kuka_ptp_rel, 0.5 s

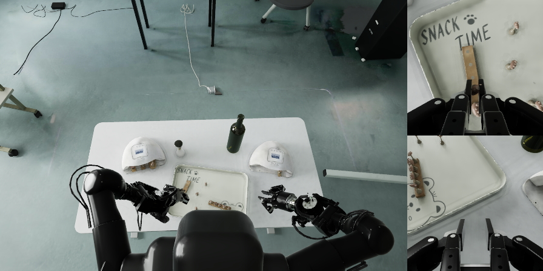R joints 68 -64 -29 97 68 9 -14, 312 -263 93, 37 53 -76, 82 -58 0, 29. L joints -90 19 40 -108 -127 -9 -32, 332 109 68, 40 -25 -88, -53 -85 0, 10. Camera 13 0 1235, 47 1 -88, 2 -100 0

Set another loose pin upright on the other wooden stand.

R: GRIP(30.4)
L: PTP_REL {A1 0.07, A2 -2.33, A3 2.26, A4 1.66, A5 -1.07, A6 -2.14, A7 1.52}
L: GRIP(4.6)
